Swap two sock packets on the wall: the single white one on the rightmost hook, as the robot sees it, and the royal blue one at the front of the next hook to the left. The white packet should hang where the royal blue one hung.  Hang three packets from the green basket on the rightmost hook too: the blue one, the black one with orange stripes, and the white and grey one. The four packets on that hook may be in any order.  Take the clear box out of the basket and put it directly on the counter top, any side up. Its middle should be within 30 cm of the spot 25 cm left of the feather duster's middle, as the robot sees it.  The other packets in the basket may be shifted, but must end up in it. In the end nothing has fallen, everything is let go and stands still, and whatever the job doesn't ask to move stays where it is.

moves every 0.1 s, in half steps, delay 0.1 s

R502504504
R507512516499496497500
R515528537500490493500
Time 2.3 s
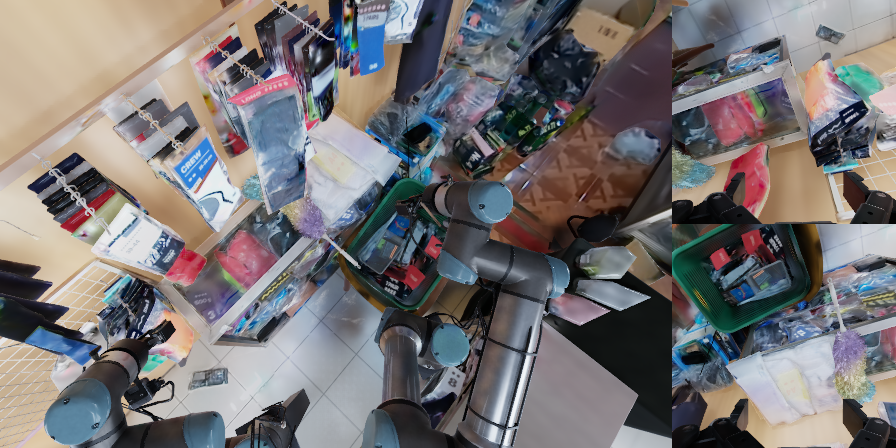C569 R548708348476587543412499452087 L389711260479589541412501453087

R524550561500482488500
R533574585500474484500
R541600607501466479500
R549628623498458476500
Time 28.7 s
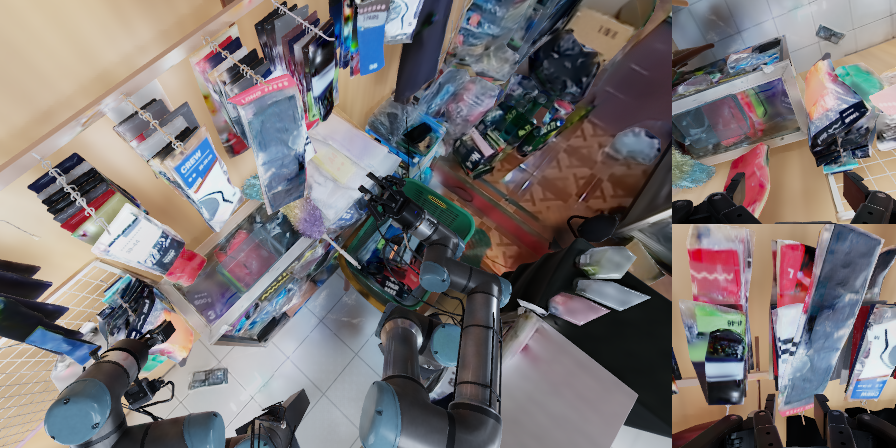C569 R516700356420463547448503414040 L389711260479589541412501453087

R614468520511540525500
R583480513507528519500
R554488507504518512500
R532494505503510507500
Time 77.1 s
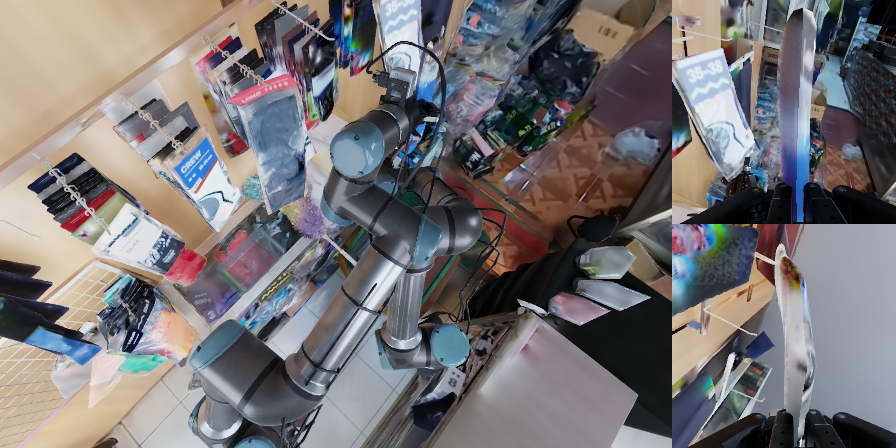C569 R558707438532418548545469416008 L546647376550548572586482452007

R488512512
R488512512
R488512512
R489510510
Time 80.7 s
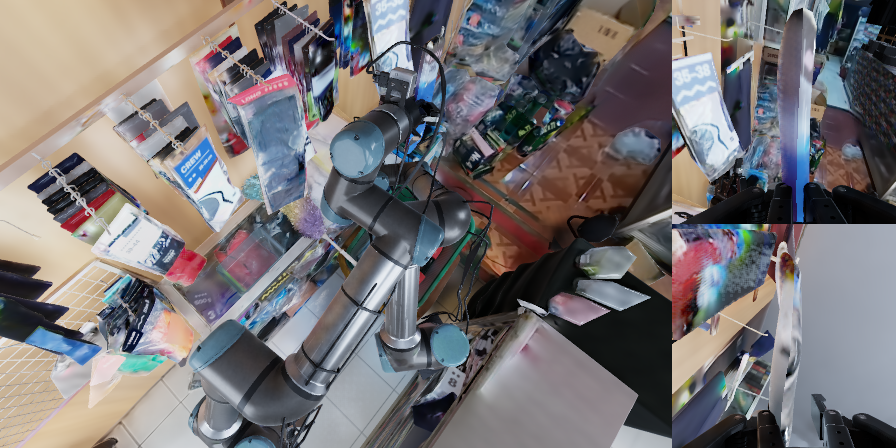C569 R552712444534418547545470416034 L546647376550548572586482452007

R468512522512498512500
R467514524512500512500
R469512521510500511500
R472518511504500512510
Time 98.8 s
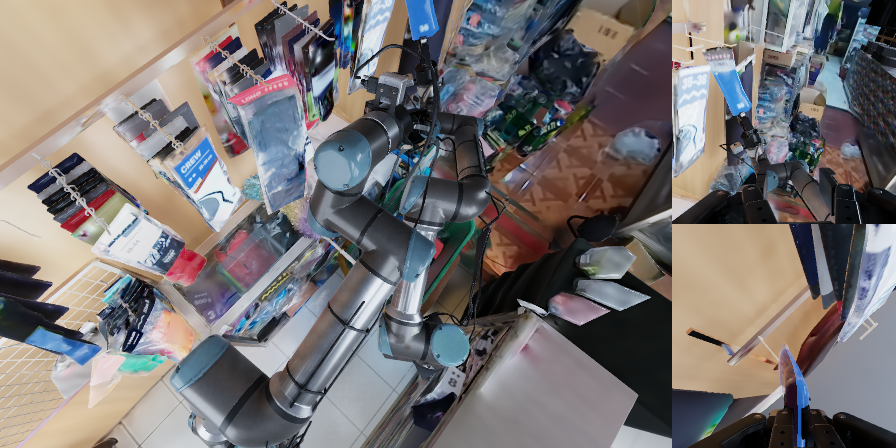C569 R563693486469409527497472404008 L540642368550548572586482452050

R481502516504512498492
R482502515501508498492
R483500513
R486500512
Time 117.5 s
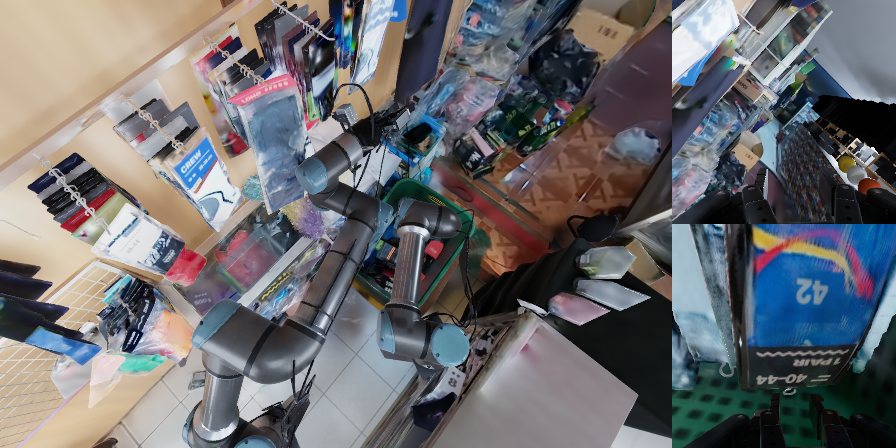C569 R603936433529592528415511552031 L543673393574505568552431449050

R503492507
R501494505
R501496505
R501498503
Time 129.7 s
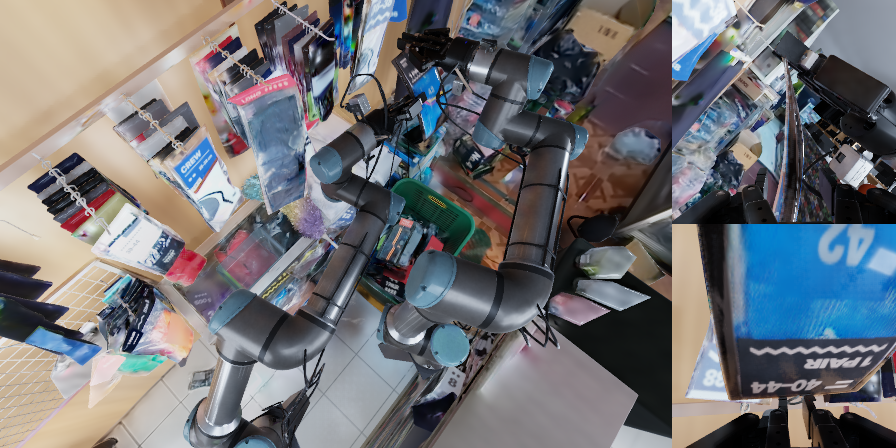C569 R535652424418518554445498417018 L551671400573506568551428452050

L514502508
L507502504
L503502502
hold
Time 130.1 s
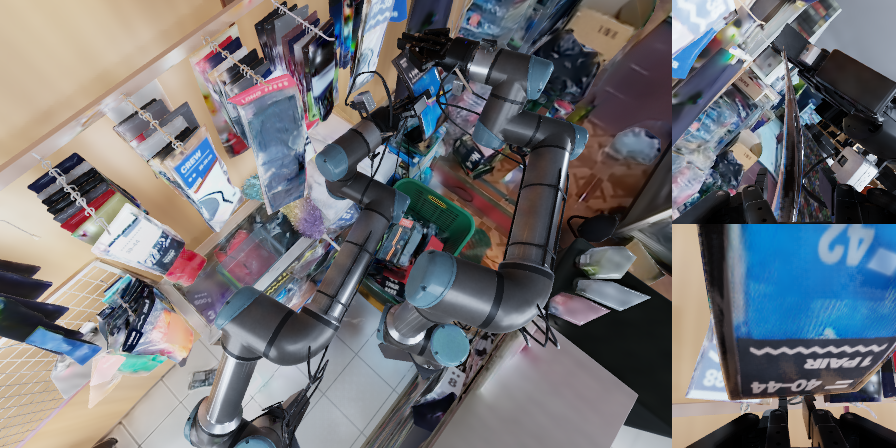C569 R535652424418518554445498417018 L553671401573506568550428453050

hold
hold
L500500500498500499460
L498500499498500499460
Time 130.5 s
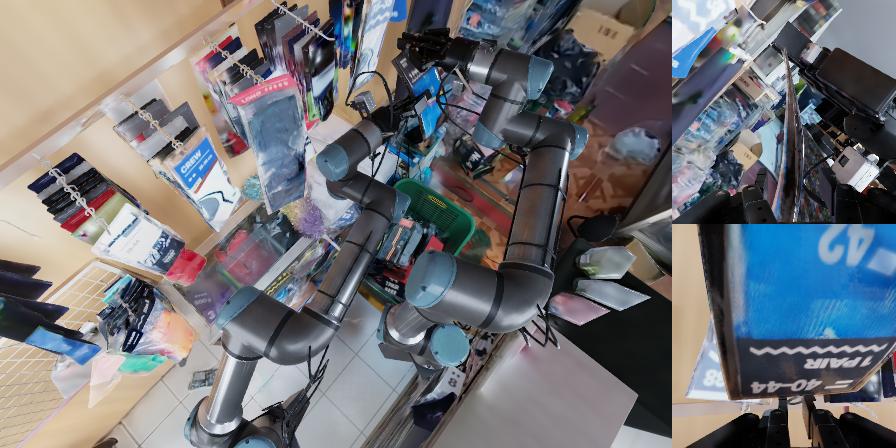C569 R535652424418518554445498417018 L553672401573506568550428453050

L498500499500500500460
hold
L498500499500500500464
L498498499500500500479
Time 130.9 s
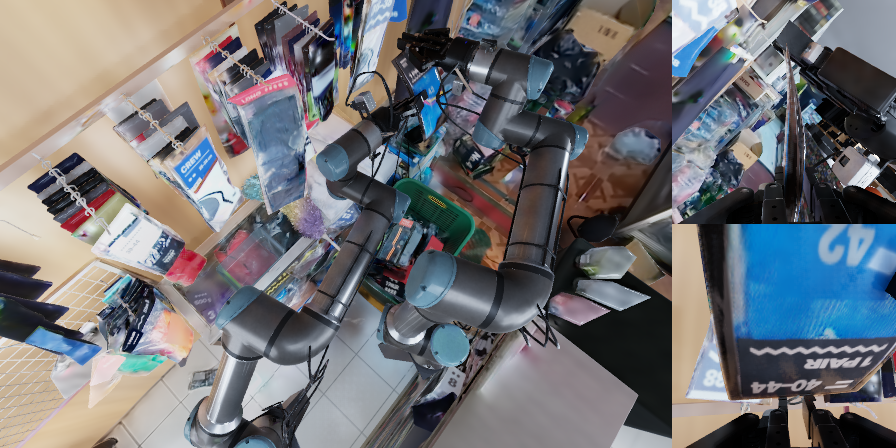C569 R535652424418518554445498417018 L554672401573507568550427454016

L498498499501500498490
L498496499501500498490
L500498500500500500492
L500498500500500500492
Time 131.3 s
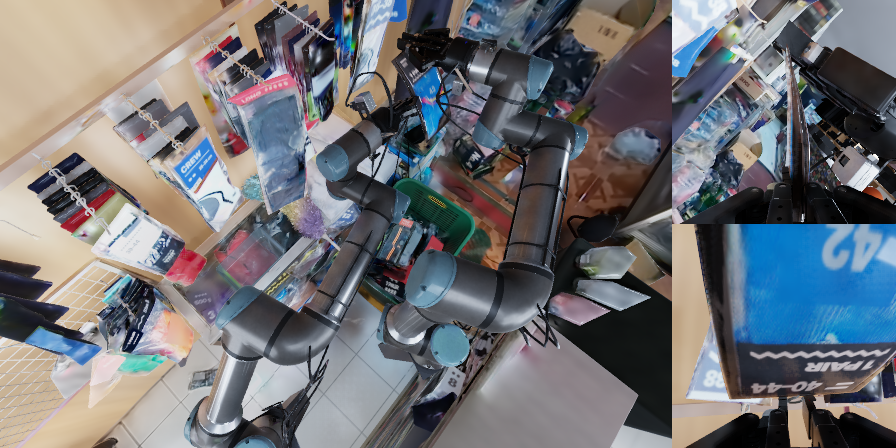C569 R535652424418518554445498417018 L553672401573506568550427453008

L500498500500500500493
R500498500500500500534
R500498500500500500534
R500498500500500500534
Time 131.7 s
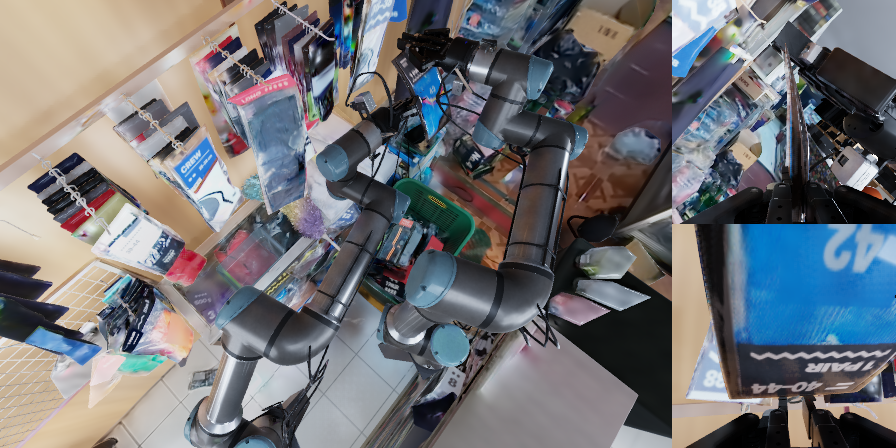C569 R535652424418518554445498417018 L554672401573506568550427453009

R500498500500500500534
R507490497500500500526 L500498500494500494492
R511484493500500500511 L500500500490500489493
R516478489 L500500500485500486493
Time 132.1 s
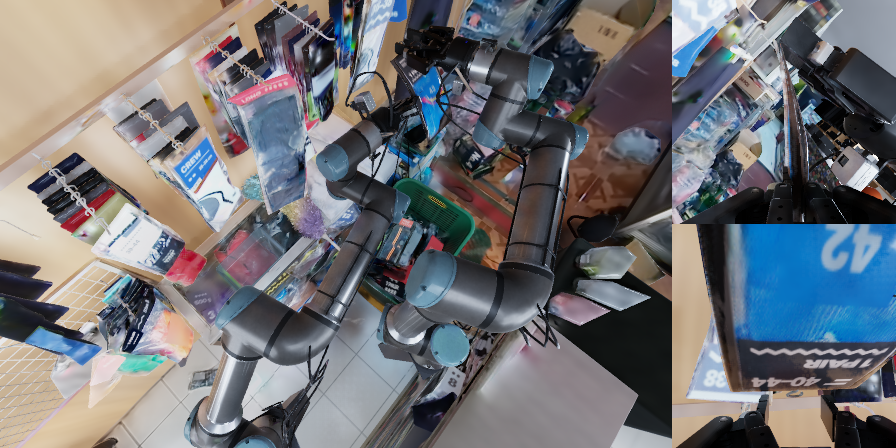C569 R536652424418518554445498417052 L553672401573506568550427454008

R517474487 L500502500483500485493
R515474486 L500502500482498484493
R514474488 L502504501483498485493
R514476488 L502504501485498486493
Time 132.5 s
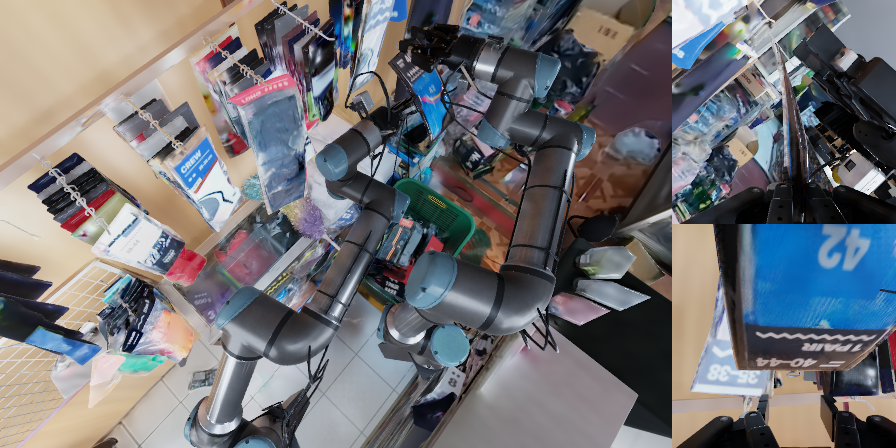C569 R538649423418518554445498417051 L553671401573506568545421459007

R513478489 L502502501485498486493
R513480489 L502502501487500487493
R511480490 L503502499488500488493
R510484492 L503502499491500492493
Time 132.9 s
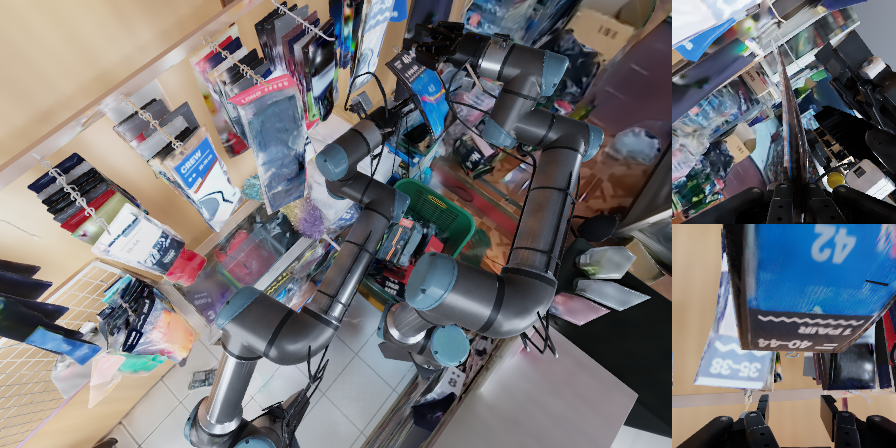C569 R539647422418518554445498417051 L553671401573506568541416464007

R507484492 L503504499491500492493
R507486492 L502506501492500493493
R507486492 L502506501492500493493
R506488494 L502504501492500493493
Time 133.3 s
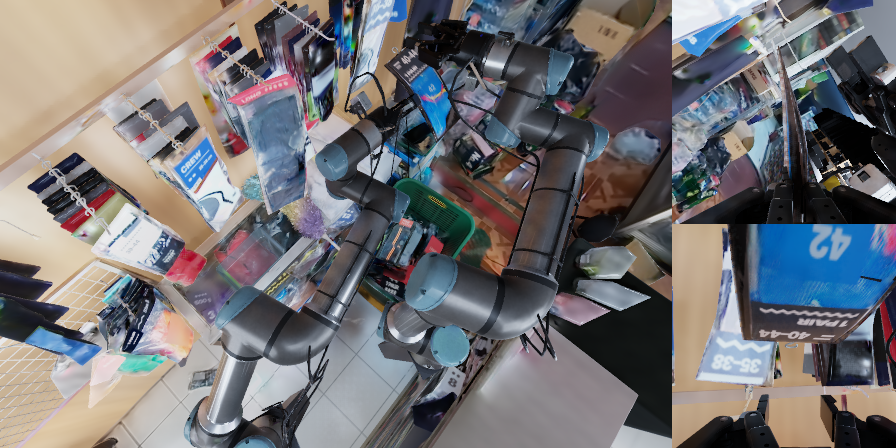C569 R540645421418518554445498417051 L553671401573506568538413468007

R506488494 L502504501494500494493
R506490494 L502504501494500494493
R504490493 L502506501494500494493
R503490495 L502506501494500494493
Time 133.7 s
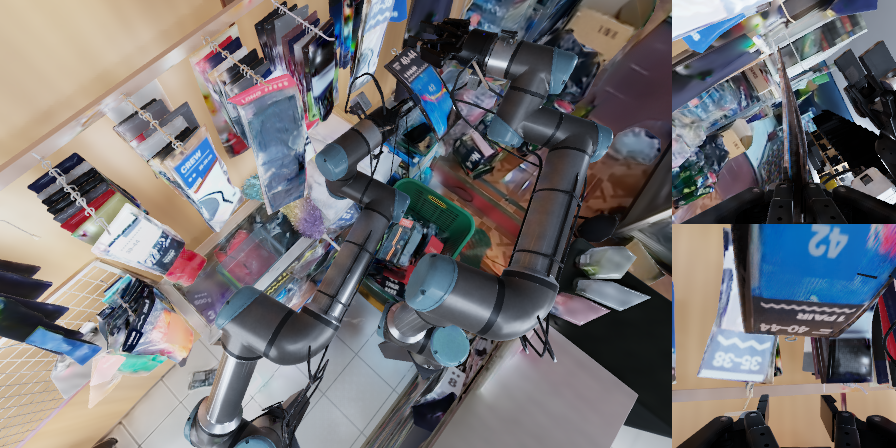C569 R541644421418518554445498417051 L553671401573506568535411470007

R503490495 L502506501495500497493
R503492495 L500506500495500497493
R503492495 L500504500
R503492495 L500504500495500497493
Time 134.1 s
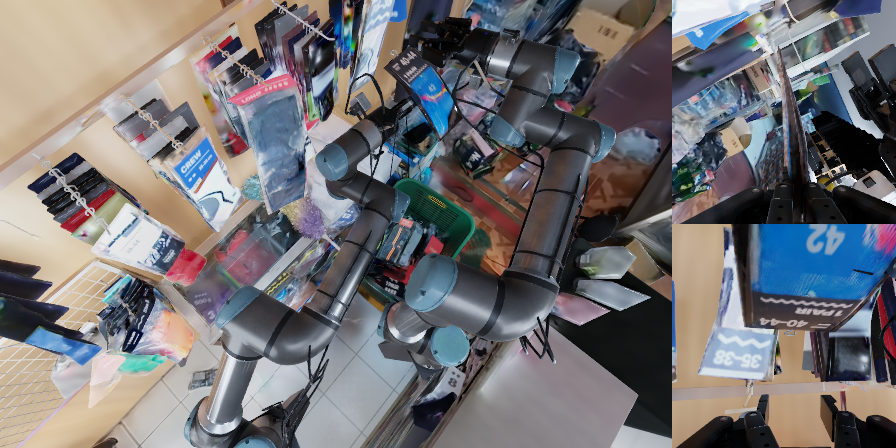C569 R542643420418518554445498417051 L553671401573506568533410472007

R503492495
R503490495 L500502500495500497493
R505490496
R503492495 L500500500498500496493
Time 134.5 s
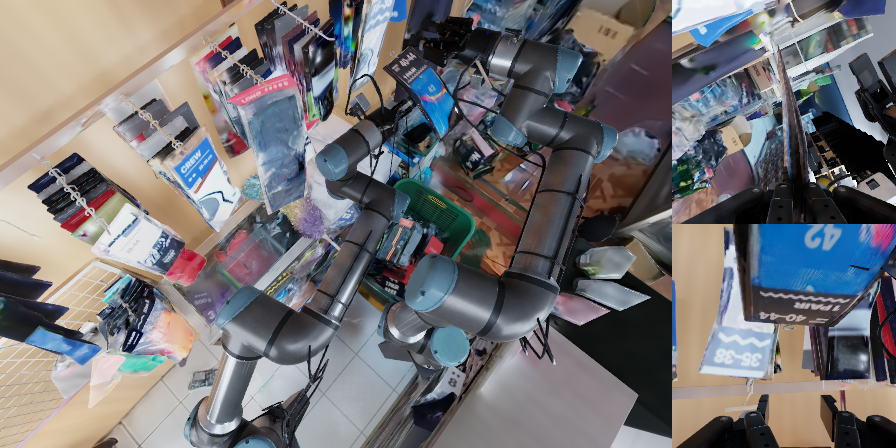C569 R542643420418518554445498417051 L553672401573506568532409474007

R502494497
R502496497
R499496497
R499496497
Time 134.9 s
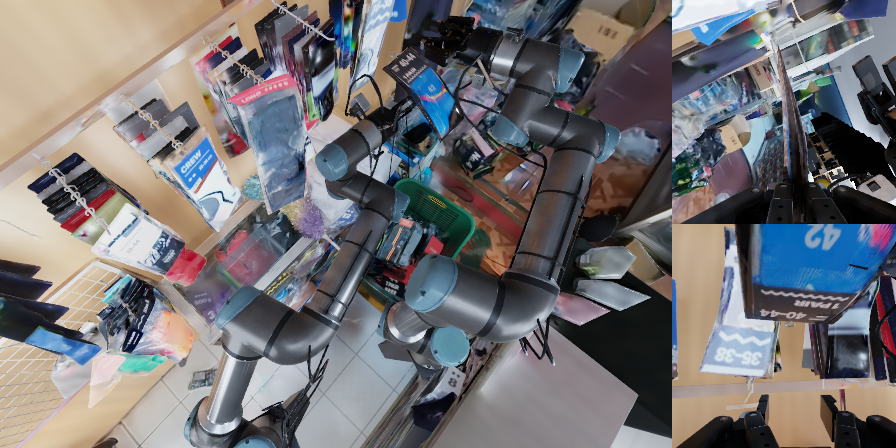C569 R543642420418518554445498417051 L553672401573506568531408475007

hold
hold
hold
hold
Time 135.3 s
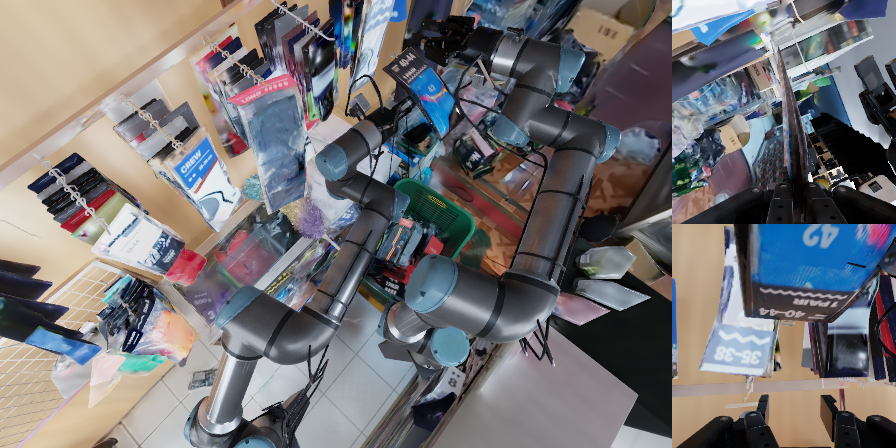C569 R543642419418518554445498417051 L553672401573506568531408475007

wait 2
R503502499
R505504496503498499500
R510508492507498500500
R515514486511496497500
R523520481518496497500
R529524475524496496500
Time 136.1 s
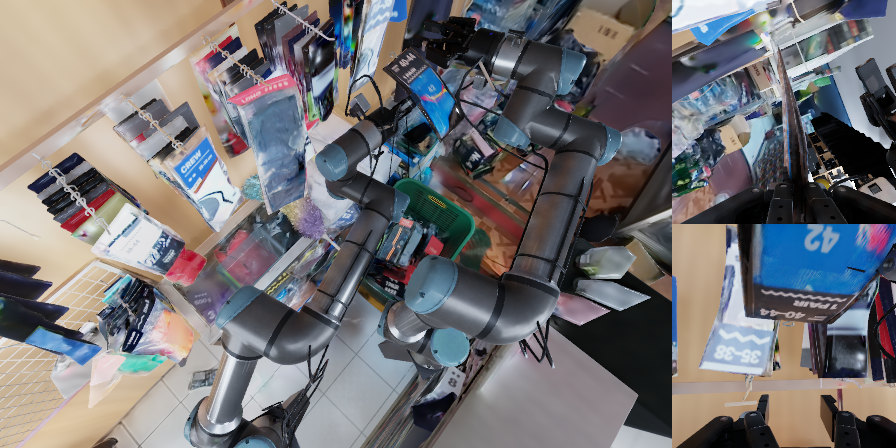C569 R544642418417517554445500416051 L553672401573506568531408475007

R536528468529494494500
R542532462535494493500
R546534455539496493500
R551538451544496494500
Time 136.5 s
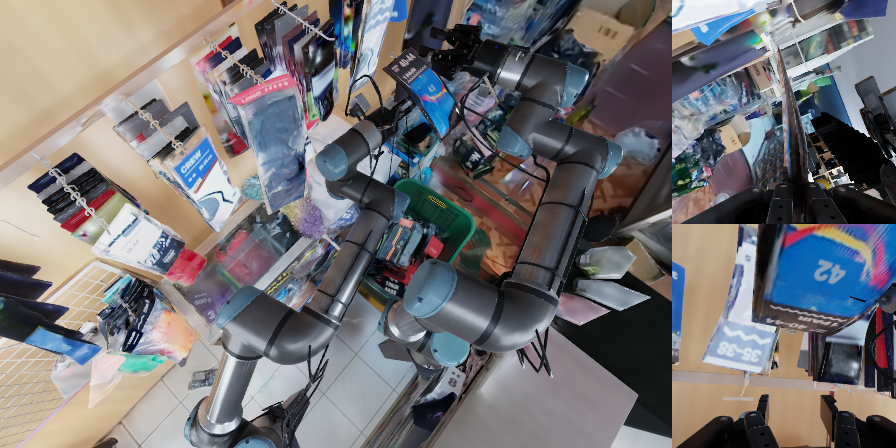C569 R547645416417514554447510416051 L553672401573506568531408475007

R554540446548498494500
R556542443554500493500
R561544439558504493500
R563546435562506493500
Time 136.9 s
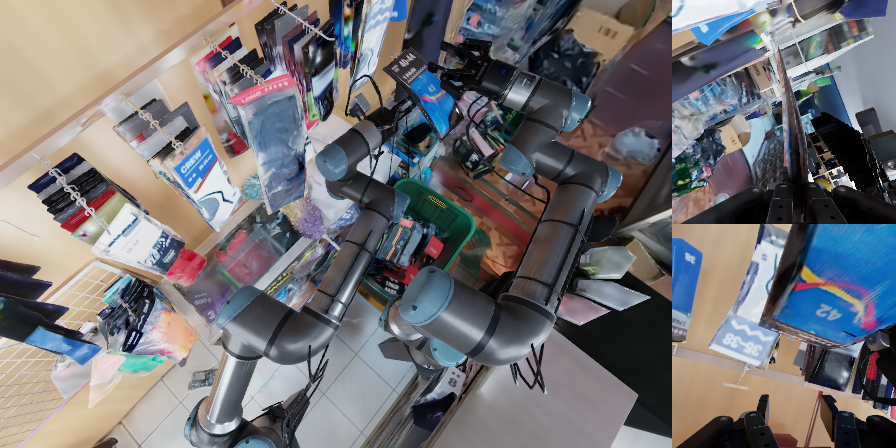C569 R554650409416505554449529419051 L553672401573506568531408475007

R565546432565510493500
R564548429568514492500
R565550427569520490500
R565550427569524490500
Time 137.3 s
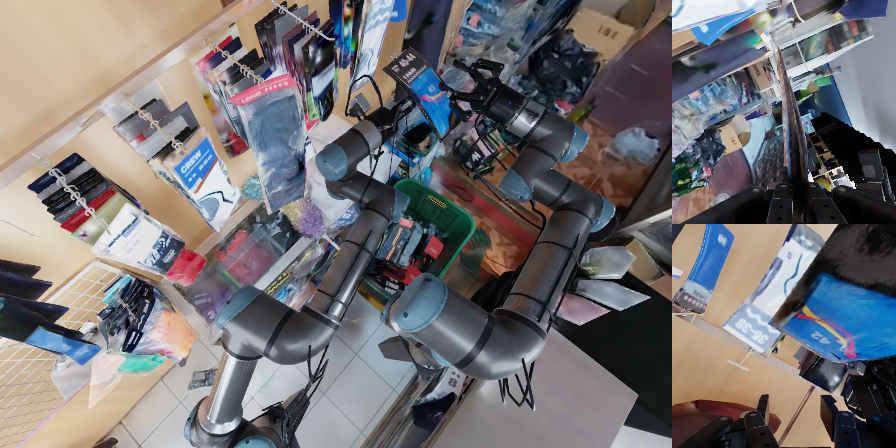C569 R561655400418492557448551432051 L553672401573506568531408475007

R566552426569528490500
R566552426569532490500
R565552427569536490500
R563552426567540489500
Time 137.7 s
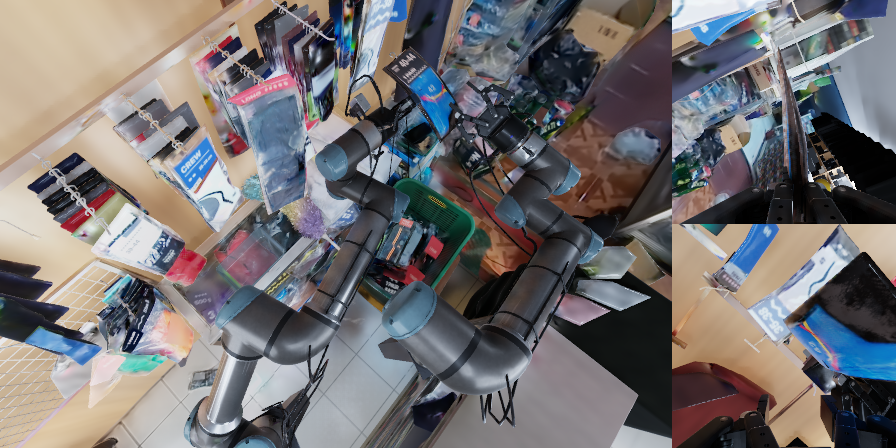C569 R569661392424478561444570456051 L553672401573506568531408475007

R562554428563544489500
R560554431560546490500
R557552434556546489500
R554552437551546489500
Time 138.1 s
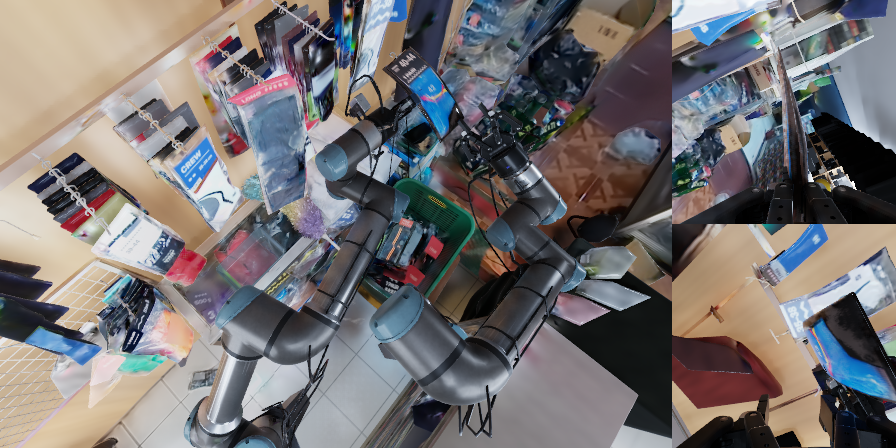C569 R577667383433464565443581487051 L553672401573506568531408475007

R551550440547546489500
R546548444542544488500
R540544449537540490500
R534540455531536491500
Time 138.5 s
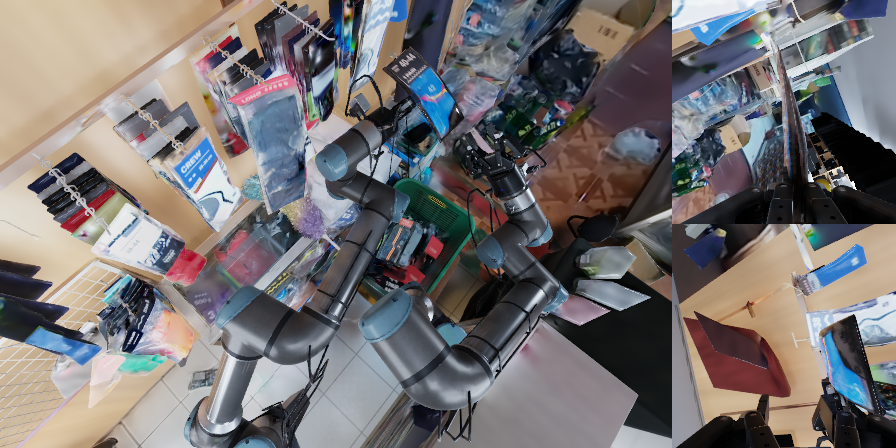C569 R583672375444453568447584514051 L553672401573506568531408475007

R530534462526532492500
R523526470520526494500
R518520478514520497500
R511514486508512498500
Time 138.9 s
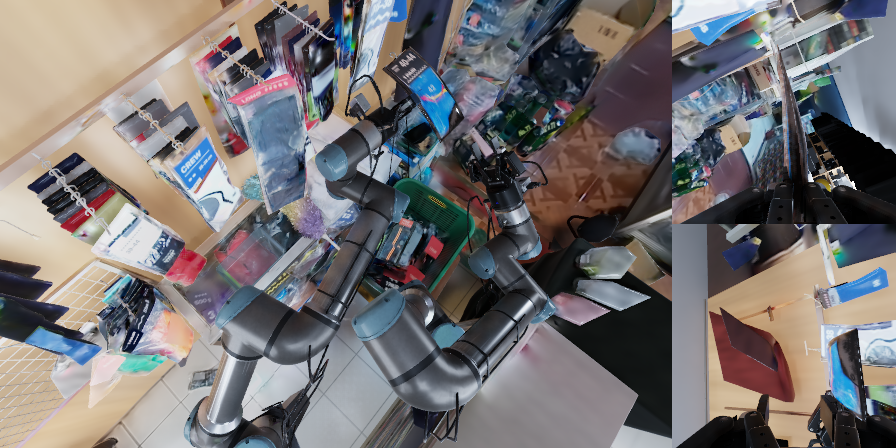C569 R586676371451447569452583529051 L553672401573506568531408475007

R507510492505506499500
R504506498
R501504498
hold
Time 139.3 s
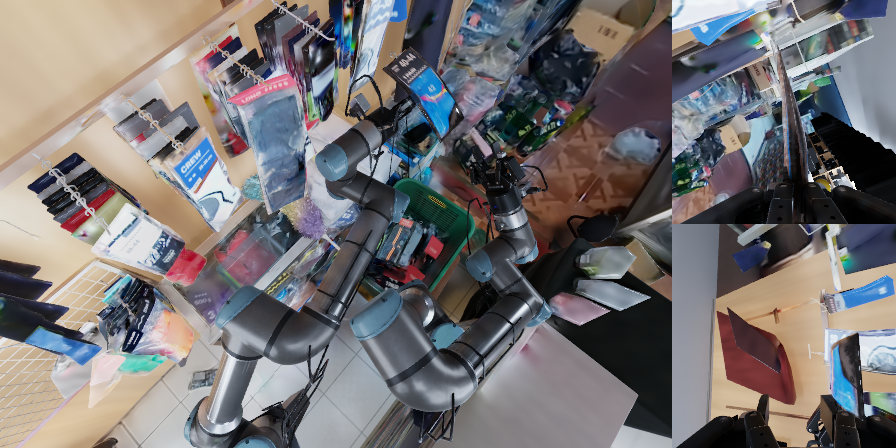C569 R587677369454445570455582535051 L553672401573506568531408475007

hold
hold
hold
hold
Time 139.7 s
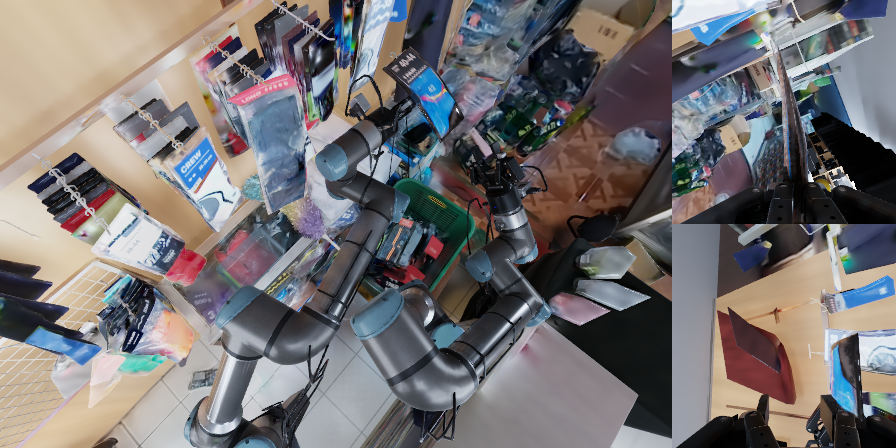C569 R588678369454445569455582535051 L553672401573506568531408475007

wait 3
R497504505
R484516518
R467536539501500503500
R448556555
R430572565
R423578566
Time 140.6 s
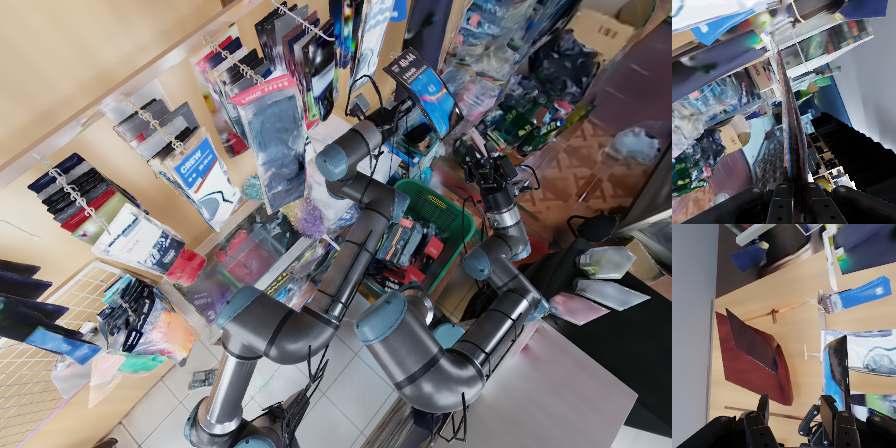C569 R584682373454444569454582535051 L553672401573506568531408475007

R431568556
R448548539
R468530522
R483514513
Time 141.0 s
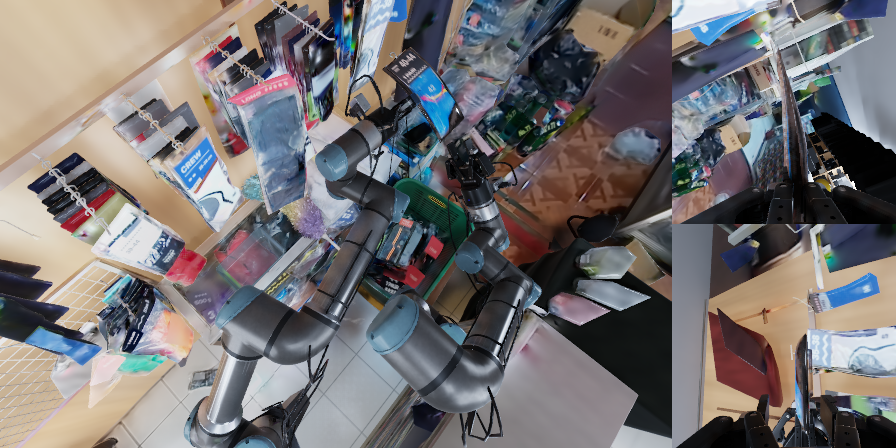C569 R576690380455444569454581536051 L553672401573506568531408475007

R491506506
R496502502
hold
hold
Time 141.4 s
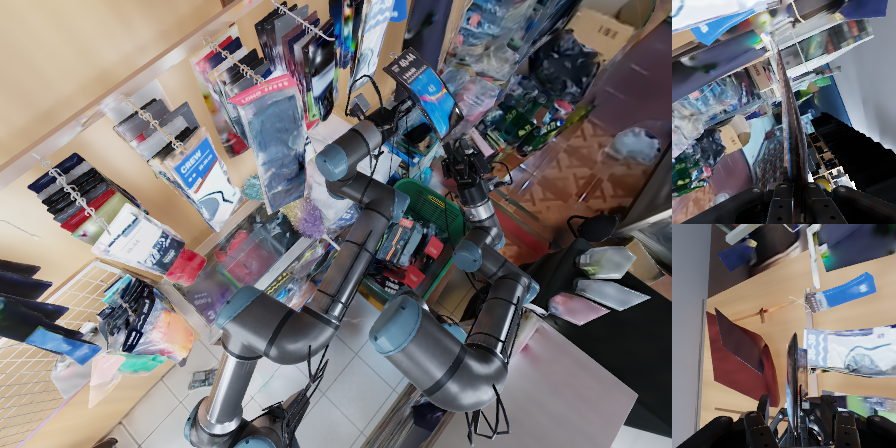C569 R575691381455444569454581535051 L553672401573506568531408475007

hold
R494488513
R478466540
R459446568
R450442575
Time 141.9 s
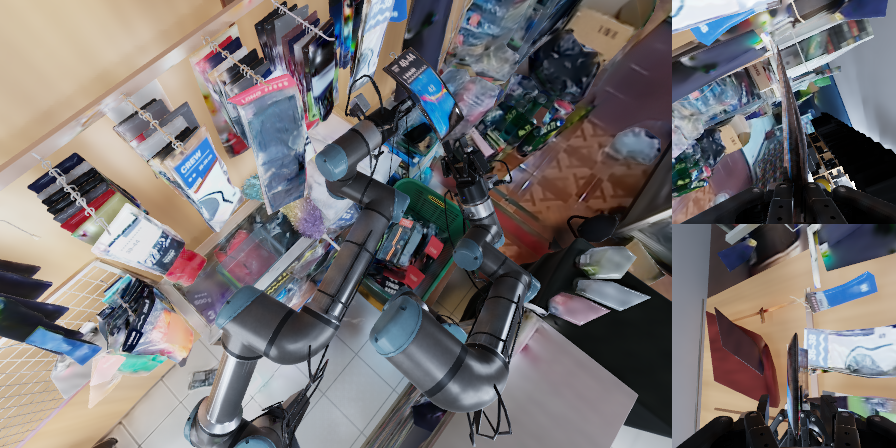C569 R574690383454444569454581536051 L553672401573506568531408475007

R459454559
R472470539
R485484521
R492492509
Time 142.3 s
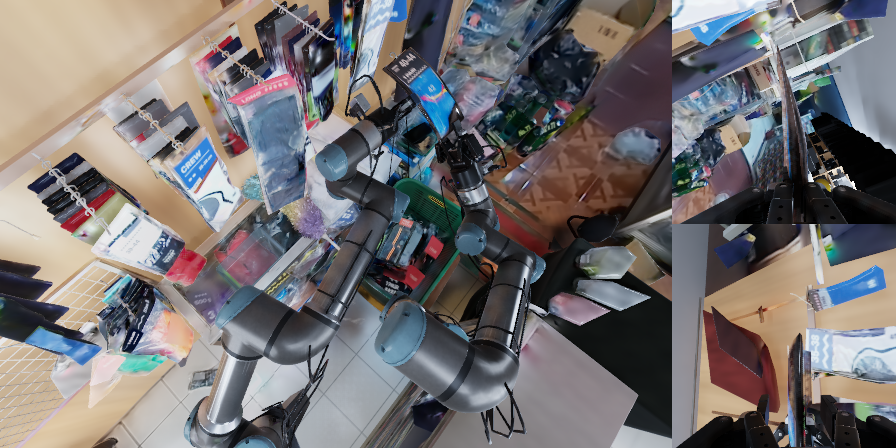C569 R569684390454444569454581536051 L553672401573506568531408475007

R497496505
hold
hold
hold
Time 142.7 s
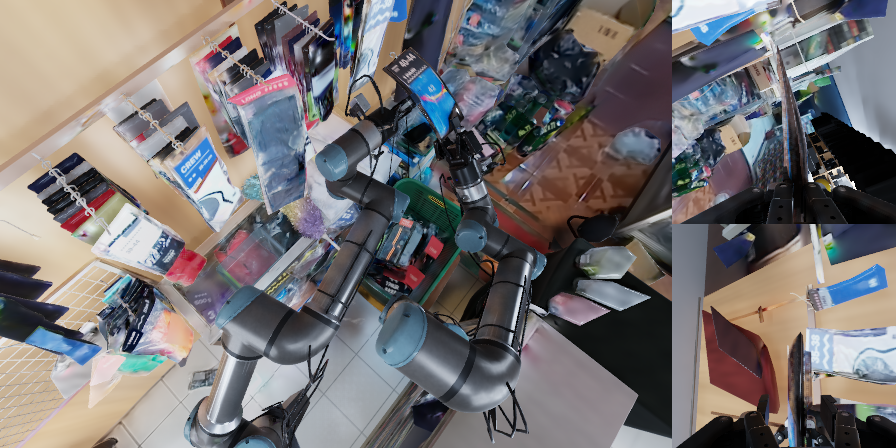C569 R568683391454444569454581535051 L553672401573506568531408475007

hold
R501502498498500499460
R501502498498500499460
R501502498498500499460
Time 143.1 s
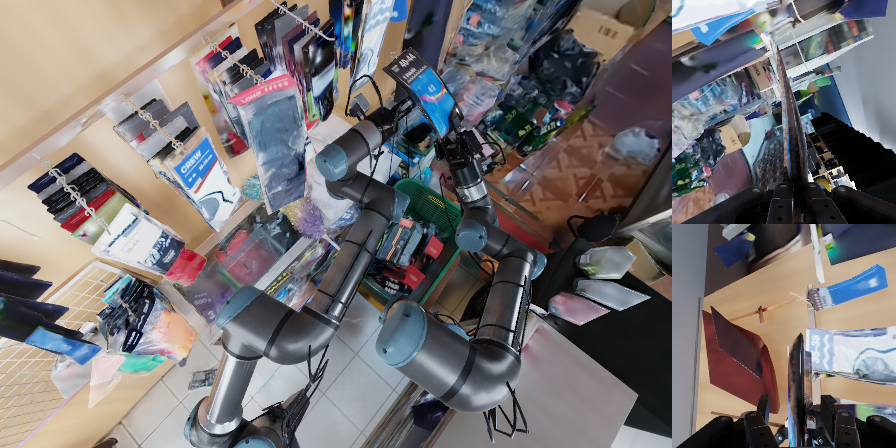C569 R568683391454444569454582535051 L553672401573506568531408475007

hold
R498500499500500500461
R498500499500500500476
R500498500500502500488
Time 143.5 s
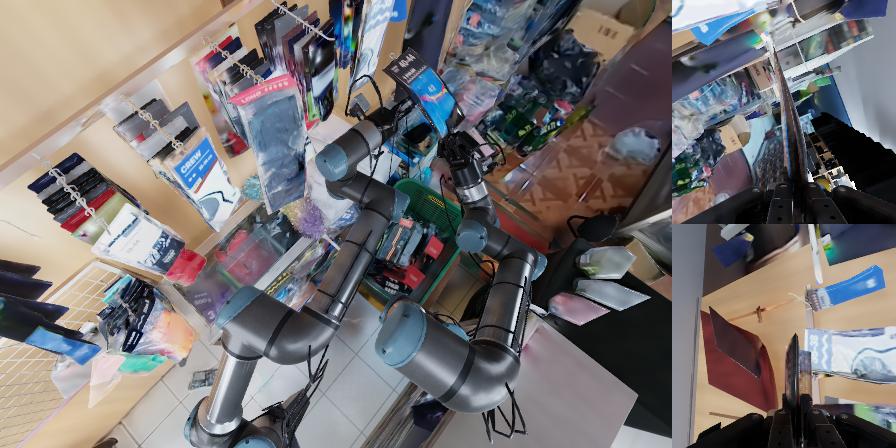C569 R568683391454445570454582535011 L553672401573506568531408475007

R500498500500502500488
R500498500501500498490
R500498500501500498490
R500498500502500501491
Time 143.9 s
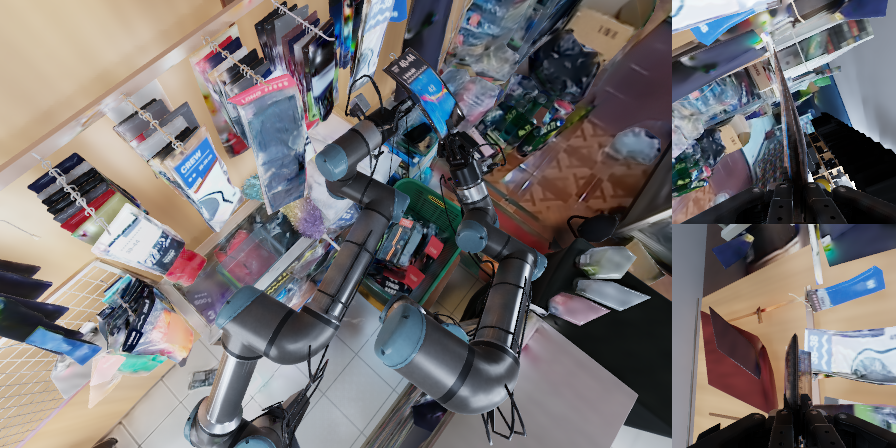C569 R568683391454445570455582535009 L553672401573506568531408475007

L500500500500500500540
L500500500500500500540
L500500500500500500540
L500500500500500500540
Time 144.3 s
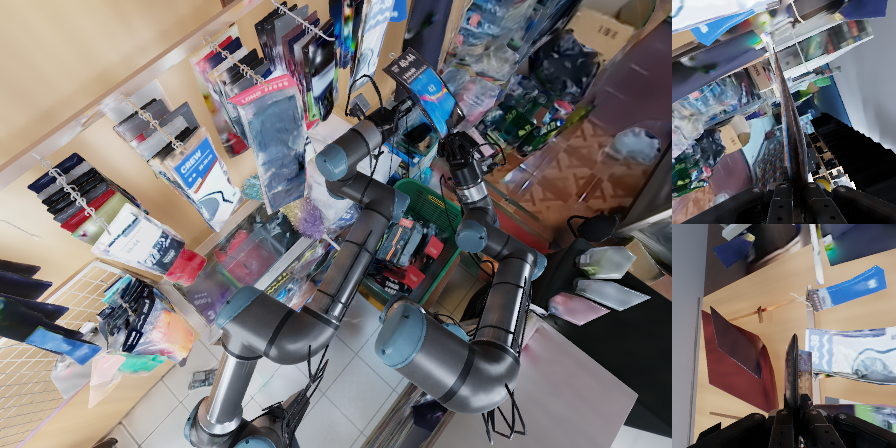C569 R568683391455444570455582536009 L553672401573506568531408475014

L500500500500500500530
L500500500500500500516
hold
hold
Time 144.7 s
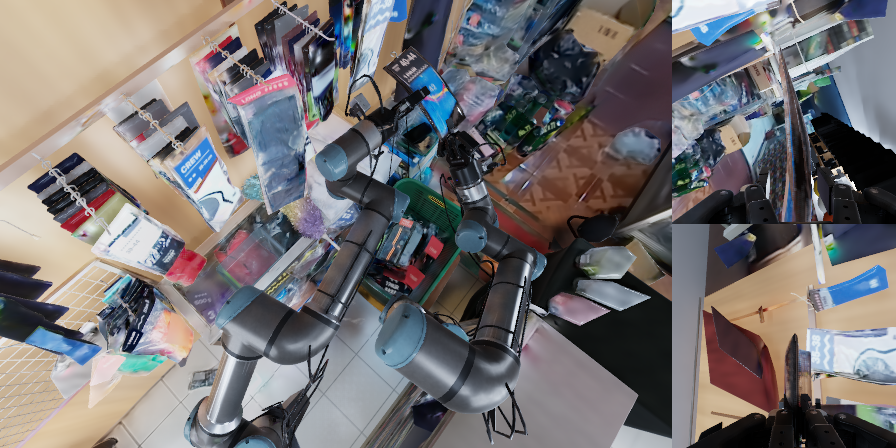C569 R568683391455444569454581536009 L553672401573506568531408475047

hold
L497500498502500504500
L483502490513500513500
L467502478527502526500
L449500464541504537500
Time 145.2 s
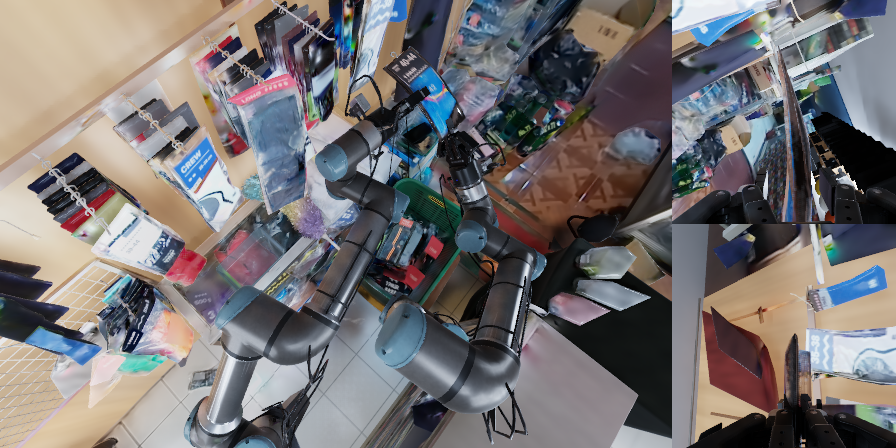C569 R568683391455444570454582535009 L553672401573506568532409474050

L439502454549504543500
L438502451550504544500
L447502456543504538500
L463502468528502527500
